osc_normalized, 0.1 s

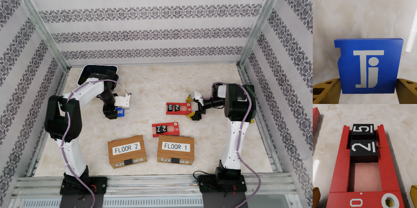R 391 -197 16, 6 88 -46, 100 -6 0, 93. L 350 196 65, -1 -5 -100, -100 -7 1, 56. Camera -167 -41 893, 56 2 -83, -1 -100 -3

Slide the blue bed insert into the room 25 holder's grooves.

[0.000, 0.000, 0.000, 0.000, 0.000, 0.000, -0.31, 0.000, 0.000, 0.000, 0.000, 0.000, 0.000, -0.04]
